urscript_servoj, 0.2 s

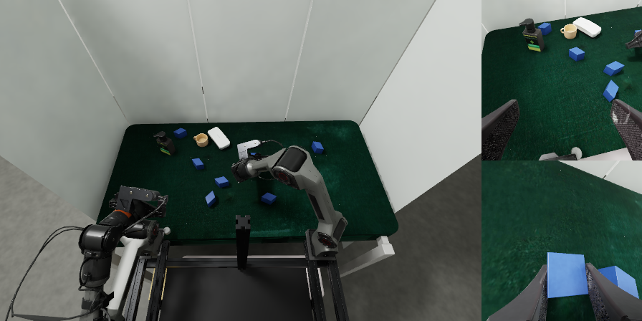R joints 56 126 -66 -73 52 102, 364 -73 59, 71 -28 -64, 1 -92 40, 37. L joints -7 -1 -28 -3 70 5, 86 279 246, 79 -12 -61, -17 -98 -4, 100. Camera -242 -12 941, 56 0 -83, 0 -100 0
servoj([0.9732, 2.1997, -1.1504, -1.2779, 0.9048, 1.7757]) # right
rq_move(159) # right
servoj([-0.1212, -0.0095, -0.4875, -0.0489, 1.2237, 0.0863]) # left
rq_move(0) # left

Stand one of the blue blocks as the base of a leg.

servoj([0.9569, 2.2159, -1.1689, -1.2886, 0.8978, 1.7683]) # right
rq_move(188) # right
